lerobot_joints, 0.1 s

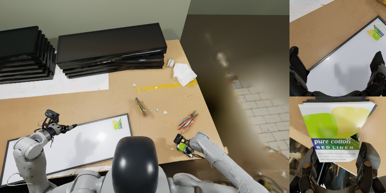R joints -65 28 64 -137 3 -20 65, 228 -357 32, -1 0 -100, 84 -54 -1, 81. L joints 111 -32 -161 -117 -8 -18 -82, 349 448 258, 75 -32 -58, -38 -92 2, 121. Camera 80 -44 1129, 46 1 -89, 2 -100 0
{"right_j1.pos": -65.3, "right_j2.pos": 27.9, "right_j3.pos": 64.1, "right_j4.pos": -136.6, "right_j5.pos": 2.9, "right_j6.pos": -19.7, "right_j7.pos": 65.0, "right_grip.pos": 67, "left_j1.pos": 110.6, "left_j2.pos": -31.6, "left_j3.pos": -160.9, "left_j4.pos": -117.0, "left_j5.pos": -8.3, "left_j6.pos": -18.2, "left_j7.pos": -81.6, "left_grip.pos": 100}

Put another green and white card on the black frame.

{"right_j1.pos": -63.0, "right_j2.pos": 30.2, "right_j3.pos": 65.9, "right_j4.pos": -136.6, "right_j5.pos": 7.2, "right_j6.pos": -21.7, "right_j7.pos": 66.8, "right_grip.pos": 60, "left_j1.pos": 110.6, "left_j2.pos": -31.6, "left_j3.pos": -160.9, "left_j4.pos": -117.0, "left_j5.pos": -8.3, "left_j6.pos": -18.2, "left_j7.pos": -81.6, "left_grip.pos": 100}
